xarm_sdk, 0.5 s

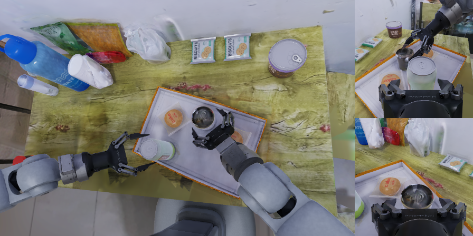R 426 -98 69, 61 51 -61, 64 -77 -1, 93. L 324 51 125, 28 -78 -56, -94 -34 0, 85. Camera 310 -203 719, 17 28 -94, 5 -96 -28
right.set_servo_cartesian([426.0, -97.7, 69.0, -179.5, -52.3, 39.4])
right.set_gripper_position(778)
left.set_servo_cartesian([324.2, 50.8, 125.3, -180.0, -56.0, -69.9])
left.set_gripper_position(712)

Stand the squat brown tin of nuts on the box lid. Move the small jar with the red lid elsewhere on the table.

right.set_servo_cartesian([408.5, -168.2, 109.6, -180.1, -53.2, 41.6])
right.set_gripper_position(788)
left.set_servo_cartesian([290.7, 162.0, 161.2, -179.8, -55.8, -64.8])
left.set_gripper_position(714)
